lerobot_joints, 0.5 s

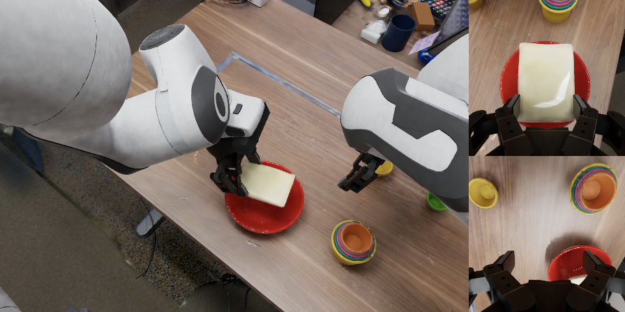R joints 7 23 20 -110 8 133 56, 553 58 157, -7 23 -97, -99 -16 4, 85. L joints -3 -1 4 -150 -48 146 71, 437 210 117, 11 -41 -90, -96 -28 2, 63. Camera 139 20 782, 41 31 -86, 62 -79 1
{"right_j1.pos": 6.6, "right_j2.pos": 23.3, "right_j3.pos": 20.1, "right_j4.pos": -109.8, "right_j5.pos": 8.2, "right_j6.pos": 133.4, "right_j7.pos": 55.7, "right_grip.pos": 100, "left_j1.pos": -2.6, "left_j2.pos": -0.9, "left_j3.pos": 4.3, "left_j4.pos": -150.3, "left_j5.pos": -47.7, "left_j6.pos": 145.9, "left_j7.pos": 70.7, "left_grip.pos": 74}

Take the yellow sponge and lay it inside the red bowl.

{"right_j1.pos": 9.0, "right_j2.pos": 17.5, "right_j3.pos": 28.3, "right_j4.pos": -121.1, "right_j5.pos": 19.6, "right_j6.pos": 142.3, "right_j7.pos": 50.4, "right_grip.pos": 100, "left_j1.pos": -2.6, "left_j2.pos": -0.9, "left_j3.pos": 4.3, "left_j4.pos": -150.3, "left_j5.pos": -47.7, "left_j6.pos": 145.9, "left_j7.pos": 70.7, "left_grip.pos": 53}
